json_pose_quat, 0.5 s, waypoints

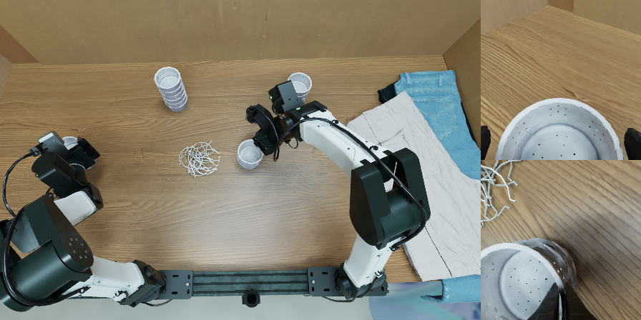R 383 -33 79, 11 45 -89, 72 -65 -24, 4. L 362 513 106, 75 54 -39, 59 -81 0, 90. Camera 75 32 801, 33 -2 -94, -2 -100 1
{"right": {"position": [0.383, -0.033, 0.079], "rotation": [0.193, -0.899, -0.369, -0.140], "gripper": 0.004}, "left": {"position": [0.362, 0.513, 0.106], "rotation": [0.170, -0.793, -0.257, -0.525], "gripper": 0.090}}

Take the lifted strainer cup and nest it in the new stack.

{"right": {"position": [0.385, -0.033, 0.081], "rotation": [0.192, -0.898, -0.369, -0.142], "gripper": 0.000}, "left": {"rotation": [0.169, -0.793, -0.257, -0.526], "gripper": 0.088}}
